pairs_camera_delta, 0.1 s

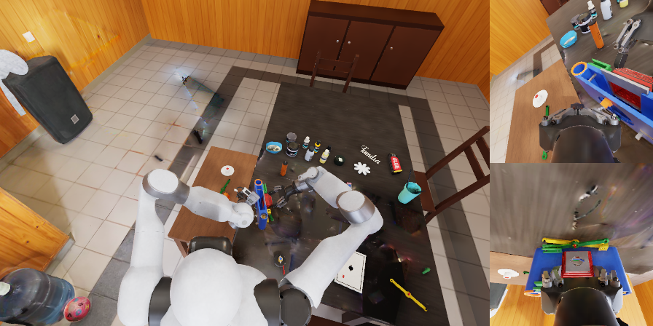R 120 202 1242, -73 48 48, 10 77 -63, 68. L 11 158 1259, 9 -18 98, 73 68 5, 0. Camera 1162, 2 -63 -77

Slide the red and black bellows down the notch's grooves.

R: position x=+0 y=+3 z=+5 rotation rx=+0.0 ry=+0.2 rz=+0.0 grip=-42
